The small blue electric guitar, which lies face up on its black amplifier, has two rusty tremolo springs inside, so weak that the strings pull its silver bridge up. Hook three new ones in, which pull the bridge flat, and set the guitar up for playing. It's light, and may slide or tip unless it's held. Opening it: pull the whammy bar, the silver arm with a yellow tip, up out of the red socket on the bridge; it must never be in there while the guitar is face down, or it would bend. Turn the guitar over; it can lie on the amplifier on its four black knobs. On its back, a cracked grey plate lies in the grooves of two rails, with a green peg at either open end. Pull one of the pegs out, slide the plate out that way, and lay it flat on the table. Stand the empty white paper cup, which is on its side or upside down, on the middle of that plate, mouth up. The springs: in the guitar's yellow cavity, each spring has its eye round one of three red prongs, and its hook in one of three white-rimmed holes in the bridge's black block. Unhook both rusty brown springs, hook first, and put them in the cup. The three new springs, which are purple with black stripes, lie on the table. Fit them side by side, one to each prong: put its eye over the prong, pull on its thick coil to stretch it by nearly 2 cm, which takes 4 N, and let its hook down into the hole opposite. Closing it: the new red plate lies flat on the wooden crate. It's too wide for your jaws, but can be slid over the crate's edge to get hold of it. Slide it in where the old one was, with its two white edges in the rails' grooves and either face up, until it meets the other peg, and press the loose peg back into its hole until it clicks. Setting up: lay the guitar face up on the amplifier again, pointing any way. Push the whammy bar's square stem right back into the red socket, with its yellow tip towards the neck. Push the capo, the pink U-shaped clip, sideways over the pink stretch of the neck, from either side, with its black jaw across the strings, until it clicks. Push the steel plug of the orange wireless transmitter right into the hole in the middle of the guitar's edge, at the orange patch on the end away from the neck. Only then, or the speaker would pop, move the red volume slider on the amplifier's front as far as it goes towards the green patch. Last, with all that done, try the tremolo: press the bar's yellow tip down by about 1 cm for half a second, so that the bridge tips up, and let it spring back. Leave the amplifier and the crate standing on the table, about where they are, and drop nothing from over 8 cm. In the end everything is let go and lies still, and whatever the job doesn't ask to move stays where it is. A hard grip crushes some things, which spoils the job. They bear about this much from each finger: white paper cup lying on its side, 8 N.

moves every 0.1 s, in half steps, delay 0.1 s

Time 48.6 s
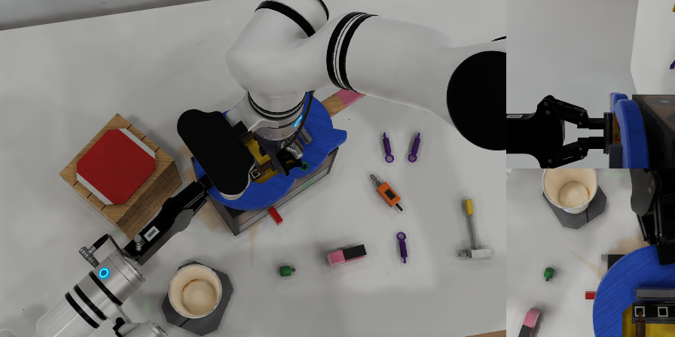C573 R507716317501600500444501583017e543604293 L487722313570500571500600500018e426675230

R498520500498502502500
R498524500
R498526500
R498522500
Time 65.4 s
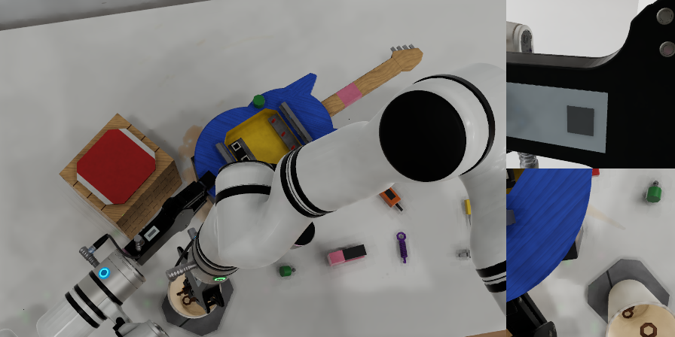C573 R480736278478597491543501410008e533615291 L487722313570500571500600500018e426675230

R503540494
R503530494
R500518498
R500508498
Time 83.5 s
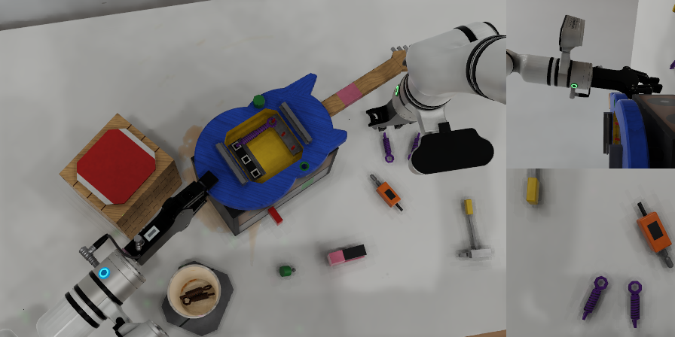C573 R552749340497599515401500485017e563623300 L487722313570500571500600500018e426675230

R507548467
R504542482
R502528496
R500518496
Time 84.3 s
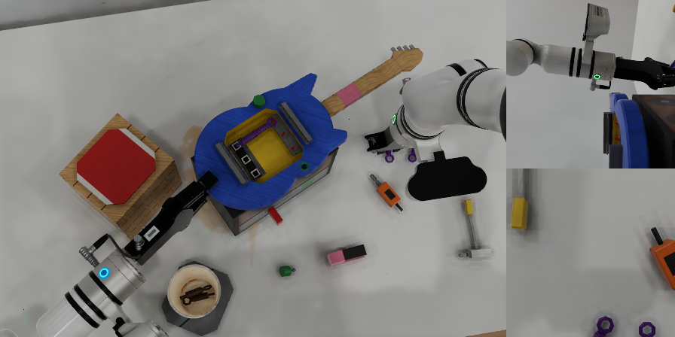C573 R553759335498599514401500485017e562630299 L487722313570500571500600500018e426675230

R502500498500498500483
R502500498500498500483
R502500498500500500493
R500500500500500500493
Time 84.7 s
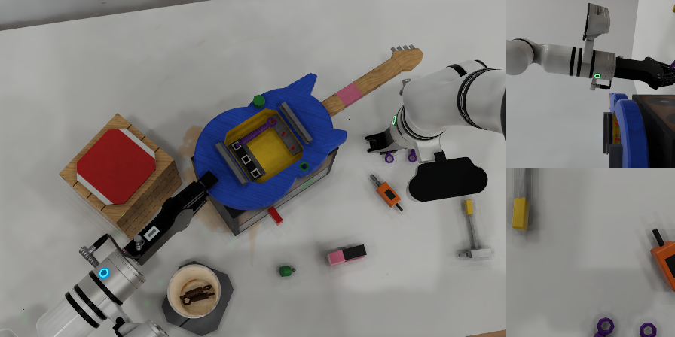C573 R553760335498599514401500484008e563630299 L487722313570500571500600500018e426675230

R500498500500500500493
R500486500
R500472500
R496446504500488500493
R492430501500478498493
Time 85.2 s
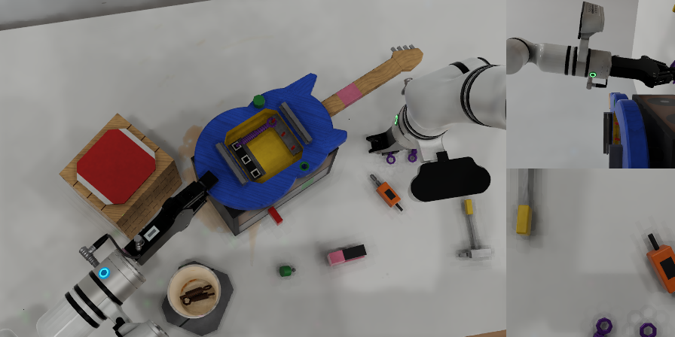C573 R553756334497599513402500482008e563626299 L487722313570500571500600500018e426675230

R482404498498458498493
R475386493496438500493
R470376499498432500493
R468376501498432500493
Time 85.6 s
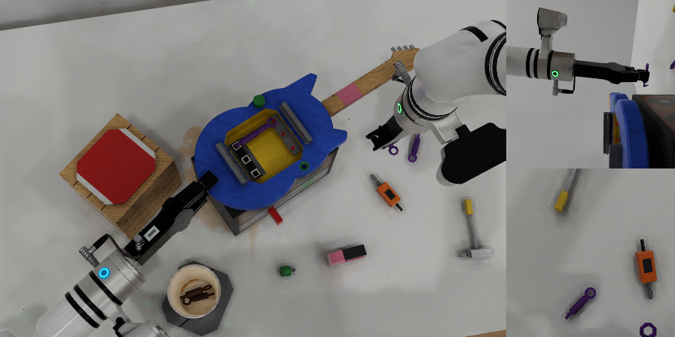C573 R548737331494599508415499448008e566610299 L487722313570500571500600500018e426675230

R450384501498428500493
R444394501500424500493
R426414499500418502493
R416430496500416504493
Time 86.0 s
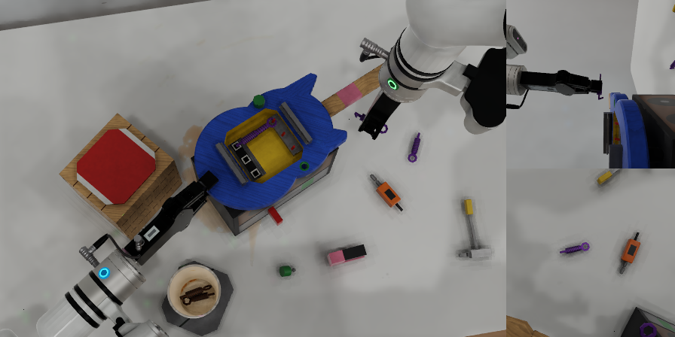C573 R537715330491600502457498410008e568599296 L487722313570500571500600500018e426675230

R403462485500412504493
R398486478499408506493
R406518477499414506493
R422542480499424506493
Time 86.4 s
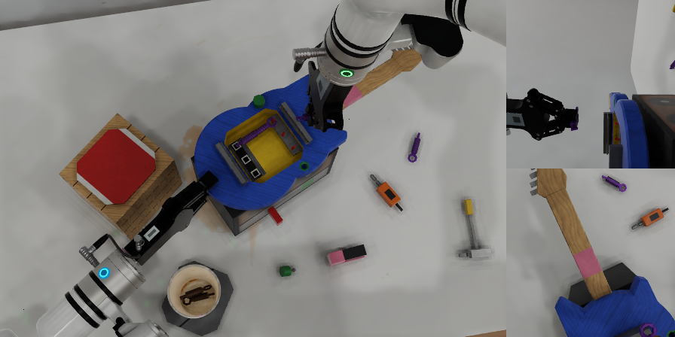C573 R517708327487599495523498403008e561602296 L487722313570500571500600500018e426675230

R448550481497446506493
R467550487498468504493
R487538493498486500493
R495528493
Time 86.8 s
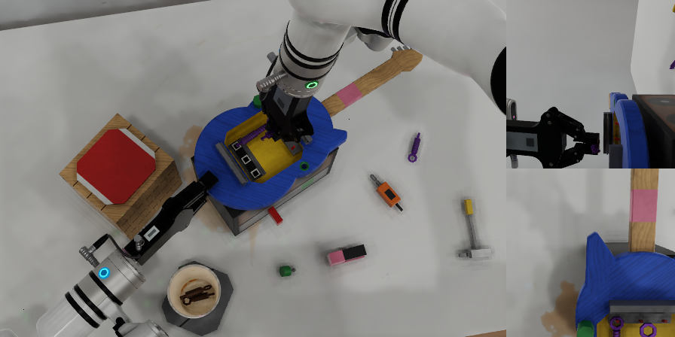C573 R508716325486599491555500417008e553613298 L487722313570500571500600500018e426675230

R498514496
R500506500
hold
hold
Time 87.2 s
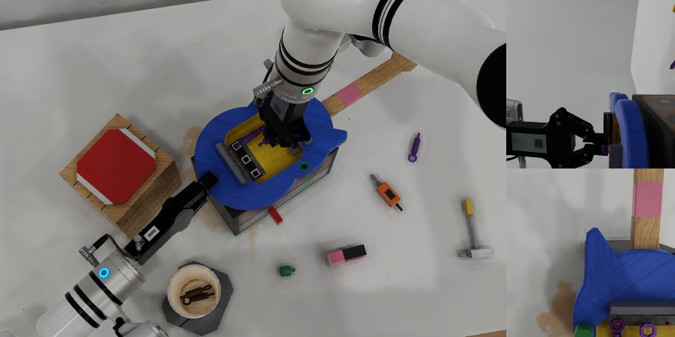C573 R507718325486599490556499417008e551615298 L487722313570500571500600500018e426675230

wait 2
R500504500
R500508500
R500510500
R500512500500500502493
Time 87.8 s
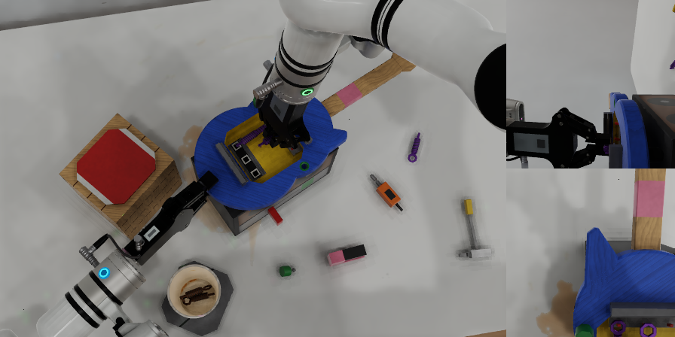C573 R507719325486599490556499417008e551616298 L487722313570500571500600500018e426675230

R500512500
R500512498
R496510496
R496508498
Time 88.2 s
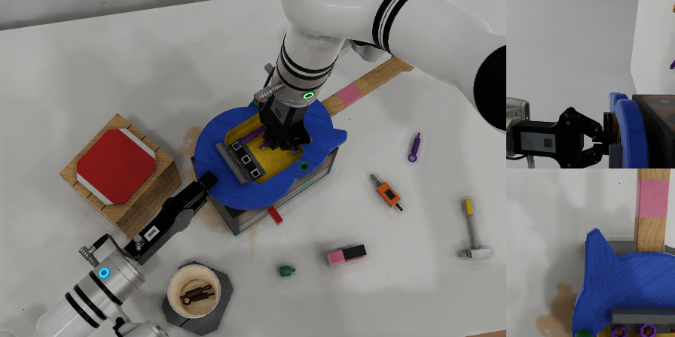C573 R507722325486598490556499417008e551617298 L487722313570500571500600500018e426675230

R494504497502500498493
R492502495502502496493
R487500491
R481498488502498498493
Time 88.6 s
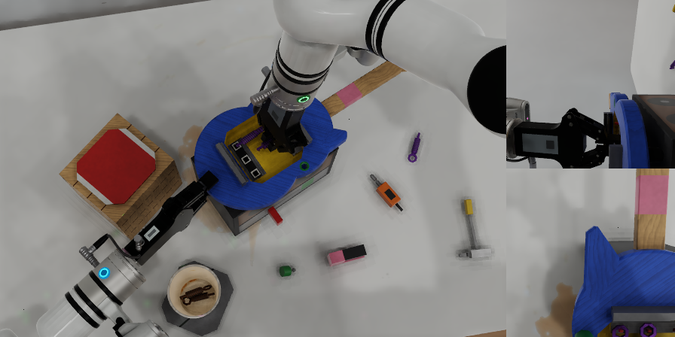C573 R506722324487599491555499416008e550617298 L487722313570500571500600500018e426675230

R481498486502498496493
R477498484
R479498486
R481498488500498500493
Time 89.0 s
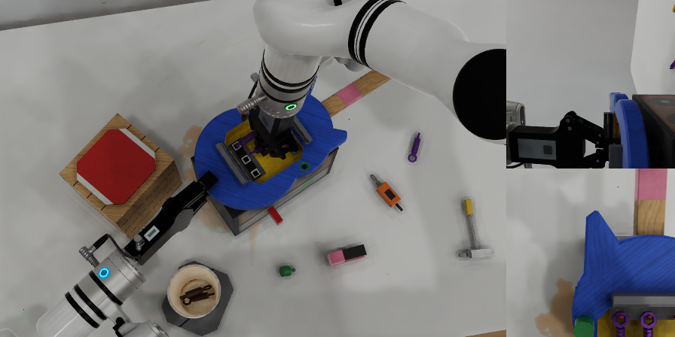C573 R504722323490599492555499417008e547616297 L487722313570500571500600500018e426675230

R485498490
R489498491
R491498493
R490498495
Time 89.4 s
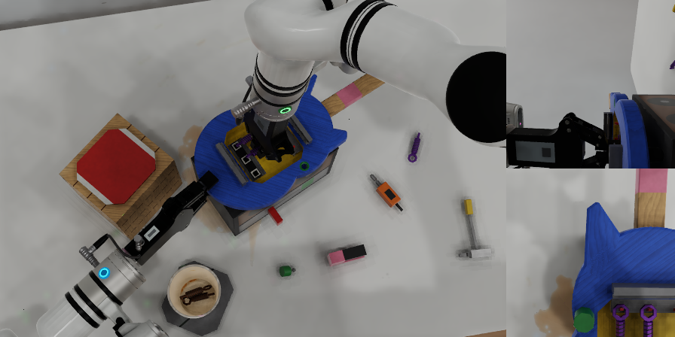C573 R503722322490599493556499417008e546616297 L487722313570500571500600500018e426675230

R492498495
R492498495
R492498495
R494498495
R494500497
R496500498
